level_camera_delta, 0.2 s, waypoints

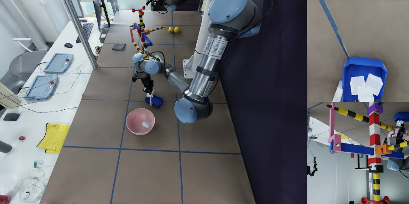R -37 537 1339, -50 22 -84, 86 -1 -51, 44. L -31 925 745, 26 95 -18, 39 7 92, 20. Camera 1016, -1 82 58, 100 2 0

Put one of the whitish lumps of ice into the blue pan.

R500500500500500500501 L506513496500500500480
